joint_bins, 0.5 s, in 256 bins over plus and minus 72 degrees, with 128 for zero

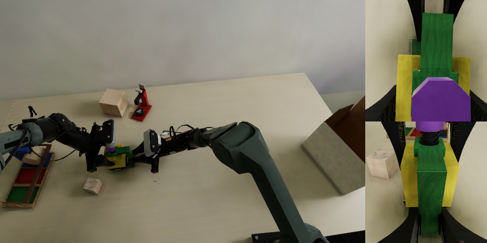R joints 30 148 -83 -77 -59 33, 343 110 36, -4 94 -34, 100 4 0, 22. L joints -4 114 -62 -35 46 108, 340 184 64, 3 -40 -91, -100 -5 -1, 59. Camera 4 -34 723, 57 -5 -82, -9 -100 0

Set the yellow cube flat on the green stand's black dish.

128 128 128 128 128 128 20 130 132 125 123 134 133 115
